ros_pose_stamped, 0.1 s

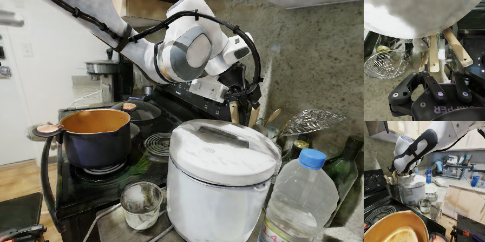R 814 -72 298, 73 -13 -67, 10 99 -9, 44. Camera 346 -405 442, 51 77 -39, 85 -52 9
pose: {position: {x: 0.8144, y: -0.0719, z: 0.2976}, orientation: {x: 0.028, y: 0.914, z: -0.059, w: 0.402}}
gripper: {position: 0.0441}

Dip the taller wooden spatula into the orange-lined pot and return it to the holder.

pose: {position: {x: 0.8352, y: -0.0726, z: 0.2881}, orientation: {x: 0.030, y: 0.912, z: -0.064, w: 0.404}}
gripper: {position: 0.0443}
